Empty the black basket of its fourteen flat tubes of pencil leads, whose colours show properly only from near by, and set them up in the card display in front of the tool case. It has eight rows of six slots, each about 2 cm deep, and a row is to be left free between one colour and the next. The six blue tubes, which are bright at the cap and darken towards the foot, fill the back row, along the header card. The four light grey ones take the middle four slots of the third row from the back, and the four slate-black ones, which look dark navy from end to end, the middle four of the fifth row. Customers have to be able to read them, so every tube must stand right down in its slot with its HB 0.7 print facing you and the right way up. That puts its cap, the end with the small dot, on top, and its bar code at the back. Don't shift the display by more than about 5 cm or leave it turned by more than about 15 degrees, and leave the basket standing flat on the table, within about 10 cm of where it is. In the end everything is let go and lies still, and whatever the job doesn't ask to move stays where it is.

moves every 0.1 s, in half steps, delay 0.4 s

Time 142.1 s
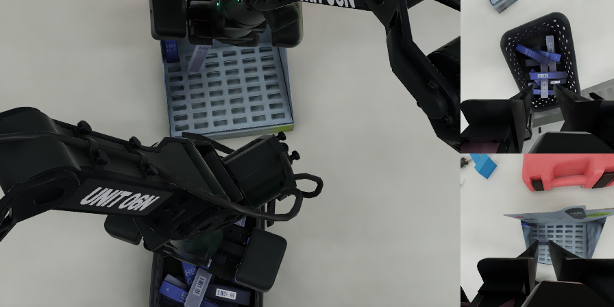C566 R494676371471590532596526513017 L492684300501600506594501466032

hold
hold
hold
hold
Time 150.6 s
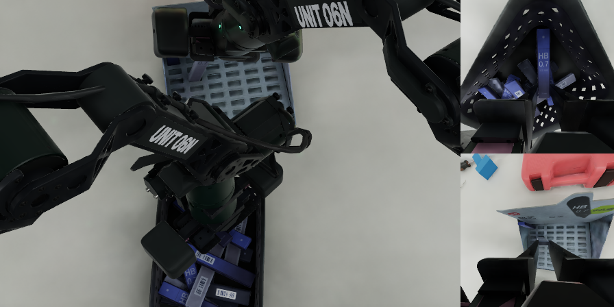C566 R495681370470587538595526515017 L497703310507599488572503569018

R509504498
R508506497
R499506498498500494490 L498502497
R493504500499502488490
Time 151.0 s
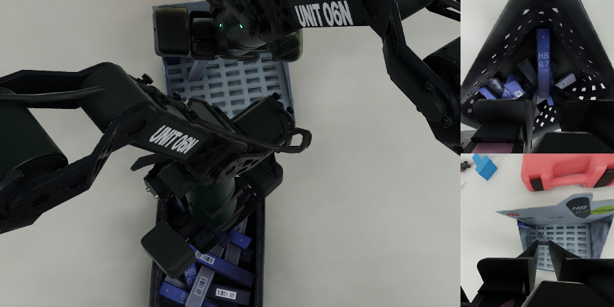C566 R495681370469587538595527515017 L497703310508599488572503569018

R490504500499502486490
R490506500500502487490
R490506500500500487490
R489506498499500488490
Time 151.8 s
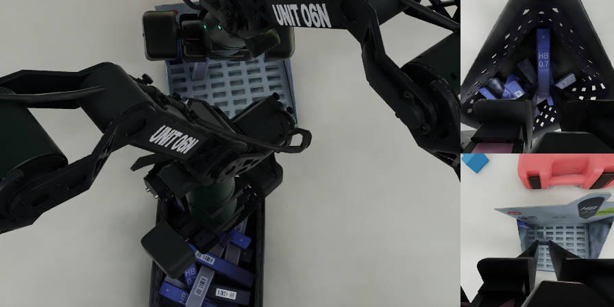C566 R494682371480590538598516514017 L497703310508599488572503569018

hold
hold
R487504500499500488490
R473508500497500475490
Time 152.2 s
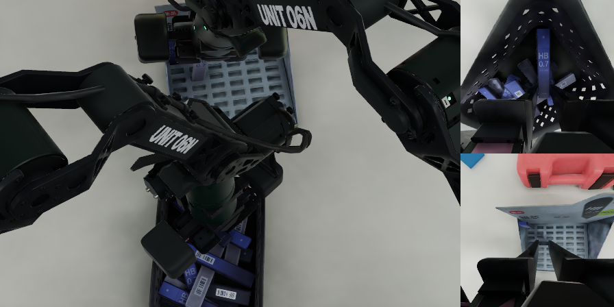C566 R493682370484591538598511514017 L497703310508599488572503569018

R476512501498500481490
R490512500500500493490
R500514503
R501508502
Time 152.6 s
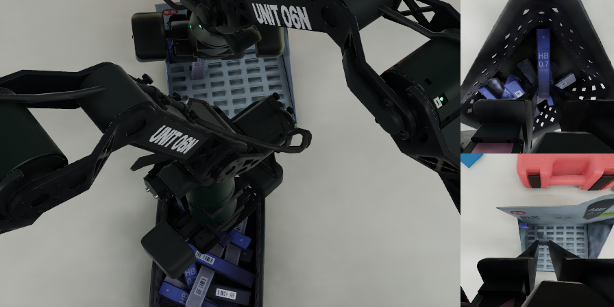C566 R491683371489592538599507514017 L497703310508599488572503569018

R500506500500500500514
R500504500500500500507
R500504500500500500505
R502500499
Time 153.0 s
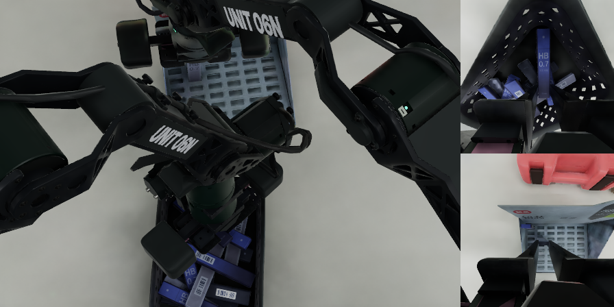C566 R489685371494593537599501514017 L497703310508599488572503569018

R500490497
R501484494
R508464491500502503500
R518450487499504508500
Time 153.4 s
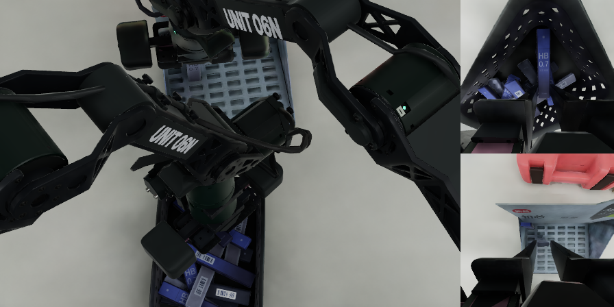C566 R489686371494593537599501514024 L497703310508599488572503569018

R538450477497506512509
R554458472498508514509
R564470472498508514506
R565476474498508514500
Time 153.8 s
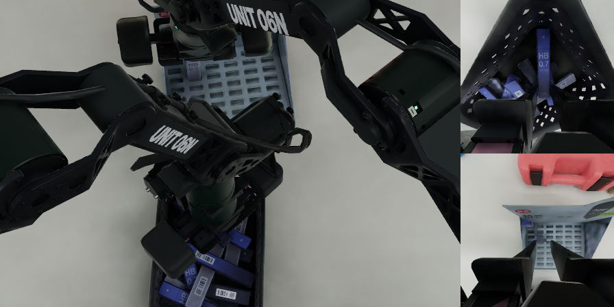C566 R490681369493593537599502513024 L497703310507599488572503569018

R564482475495508514500
R561484475497508512500
R558486477498508514500
R558488477498508514500
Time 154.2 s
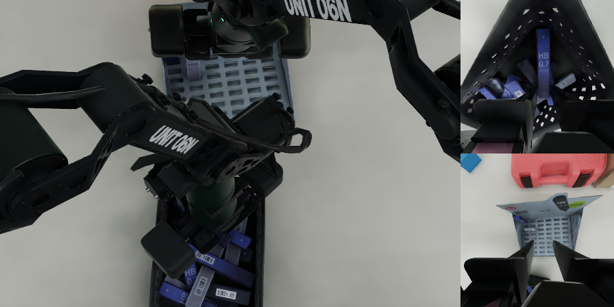C566 R500673365487592536599511507032 L497703310507599488572503569018

R553488478495508514500
R550486480495506514500
R546488481495506514500
R544490482495506514500
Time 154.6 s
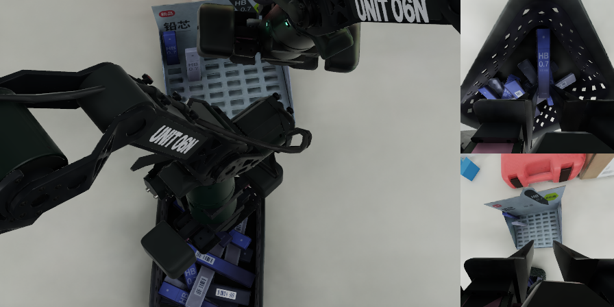C566 R512669360480591536598521501032 L497703310507599488572503569018

R542490483497508512500
R538490484495508514500
R535492484495508514500
R532490486495506514500
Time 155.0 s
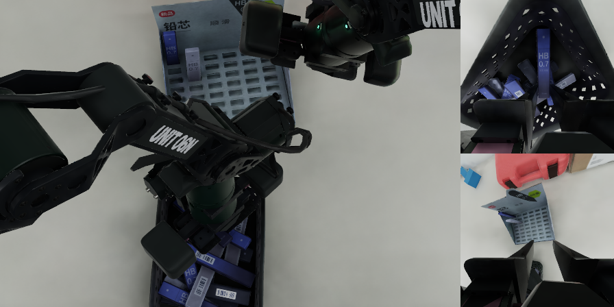C566 R521667356474590534596529496032 L497703310507599488572503569018

R520496493498504507500
R516494495497504510500
R517496490496504511500
R517496492496504508500
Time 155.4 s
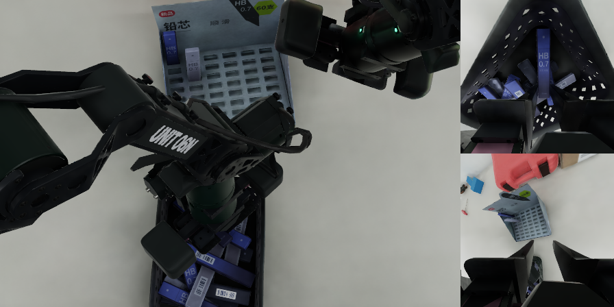C566 R530665353467589533592538489032 L497703310507599488572503569018

R511498494498504507500
R511496494498504507500 L496502498
R511496494496504508500
R508498497496502505500
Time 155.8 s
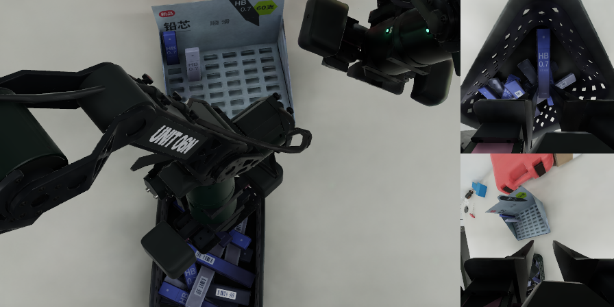C566 R534664351462587532589544485032 L497703310507599488572503569018

R508498497498502504500 L496502498
R509498496498502504500
R512496496498502504500
R506498495
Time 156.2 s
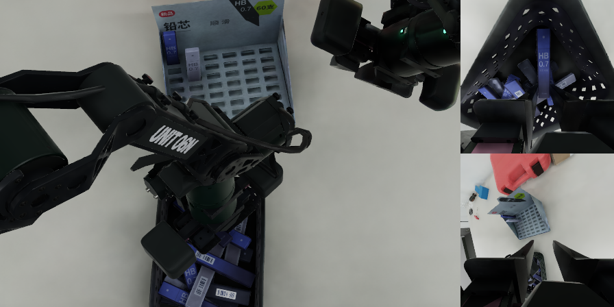C566 R536663351459586531586548482032 L497703310508599488572503569018

hold
hold
hold
hold
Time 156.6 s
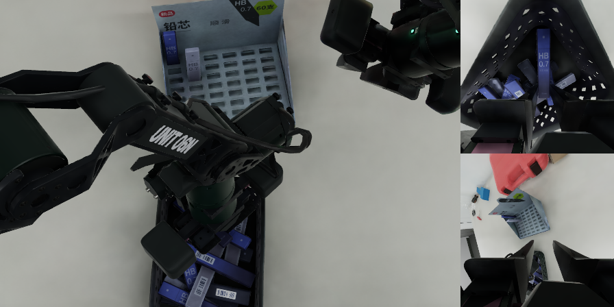C566 R537663350457585530584550480032 L497703310508599488572503569018

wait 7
R496500501 L497480500
R489500498496498501500 L496458498
R483500498493496500500 L497436500
R479498498493496500500 L500424503
R478500497493496500500 L501428504
R474500495490494500500 L500444513511510502490
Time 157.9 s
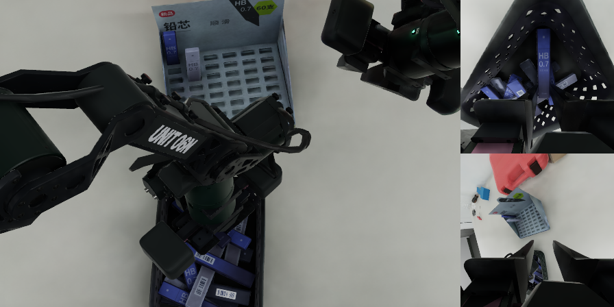C566 R537662350457585530584550480032 L496701309507599487572504569018

R466500495486494498500 L496452525524522502490
R461498494484492499500 L497466530530528503490
R460498493483490500500 L496478525528528504490
R462498493483490500500 L498484524529528506490
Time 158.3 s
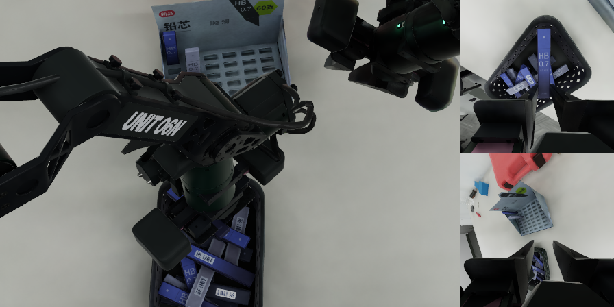C566 R533662349456586525585549480032 L496689309506599487573505569018

R461498494483490500500 L498486524528530507490
R460500493482490499500 L499486526529530509490
R462498493480490500500 L498488524527530510490
R465498493482490499500 L498490521527528513490
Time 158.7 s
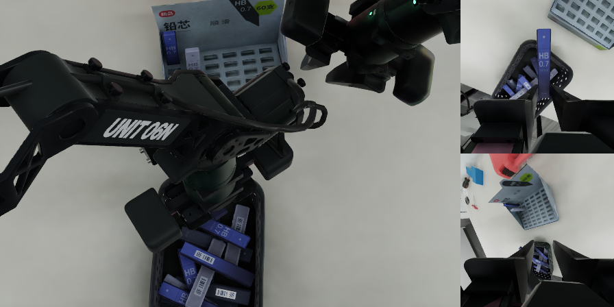C566 R525662348455589512586546480032 L495683314502600504585496553018

R467498492480490500500 L498490521527528513490
R469498495483490500500 L498492521527526513490
R470498493480488500500 L498490521528528514490
R474498495482488499500 L500492520526526518490
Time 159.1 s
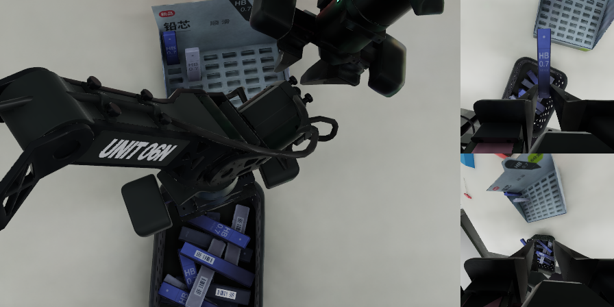C566 R518661347455589498588544480032 L495681318498597522594494533018

R476498495483490500500 L500490520526526518490
R478500494483490500500 L499492518526524518490
R479498495483490500500 L498492517524524519490
R489498498490494500500 L500492510516514511490
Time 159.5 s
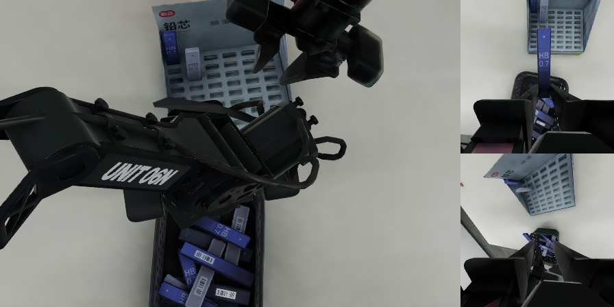C566 R512661346456588484589541481032 L494681322495592540599500513018

R490502497490496500500 L498494511515514514490
R489500498490494500500 L498494511518516517490
R492500499491496502500 L500494510515514514490
R493500498 L502494509516514515490
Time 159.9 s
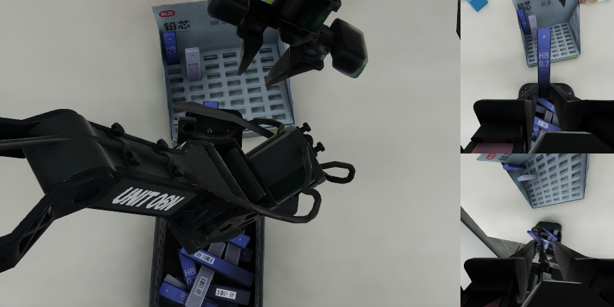C566 R508660345457586471590539482032 L494680325491583554599512497018

R492500499497498500500 L501494512520516520490
R492500499 L500492513522518523490
R492498499 L498492514519516523490
R496500498 L498492511511508512490
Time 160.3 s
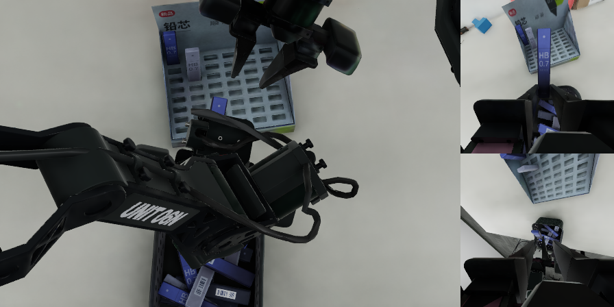C566 R506660345458584465591538483032 L493680326489578562597522489018

L501496504505502504490
hold
L503496500
L501496502
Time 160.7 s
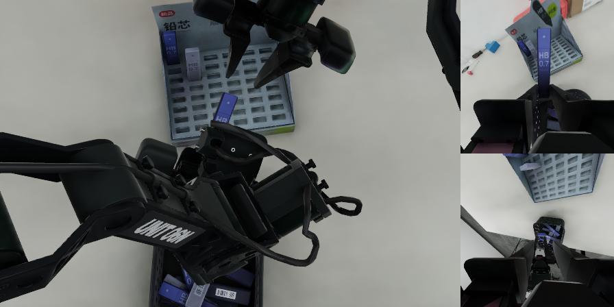C566 R504660345459583463591538483032 L493679328487567573591537483018

L502494503
L503496500
hold
hold
